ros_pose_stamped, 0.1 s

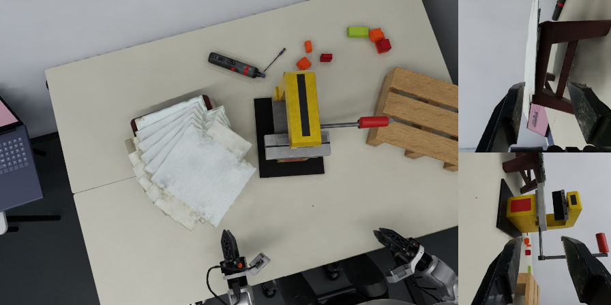R 204 -101 155, 78 62 -9, 16 -5 99, 40. L 301 276 153, 99 -5 -11, -11 -16 -98, 44. Camera 350 260 1261, 14 -4 -99, -26 -97 0
right_pose: {position: {x: 0.2041, y: -0.1010, z: 0.1553}, orientation: {x: 0.366, y: 0.643, z: 0.625, w: 0.249}}
right_gripper: {position: 0.0398}
left_pose: {position: {x: 0.3011, y: 0.2763, z: 0.1531}, orientation: {x: -0.556, y: 0.494, z: -0.519, w: 0.421}}
left_gripper: {position: 0.0439}

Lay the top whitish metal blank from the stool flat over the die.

right_pose: {position: {x: 0.1979, y: -0.0872, z: 0.1587}, orientation: {x: 0.338, y: 0.643, z: 0.636, w: 0.262}}
right_gripper: {position: 0.0342}
left_pose: {position: {x: 0.3021, y: 0.2769, z: 0.1566}, orientation: {x: -0.532, y: 0.501, z: -0.516, w: 0.447}}
left_gripper: {position: 0.0387}
